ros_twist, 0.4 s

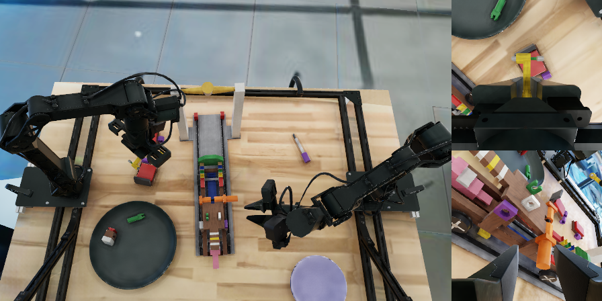R -92 -82 136, 17 87 -47, 71 23 67, 28. L 57 226 163, -19 11 -98, 62 78 -3, 9. Camera -307 -1 1037, 40 -1 -92, 1 -100 2

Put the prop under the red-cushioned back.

right_twist: {linear: {x: 0.000, y: 0.000, z: 0.000}, angular: {x: 0.00, y: 0.00, z: 0.00}}
right_gripper: {position: 0.029}
left_twist: {linear: {x: -0.032, y: -0.035, z: 0.008}, angular: {x: -0.01, y: 0.04, z: 0.11}}
left_gripper: {position: 0.000}
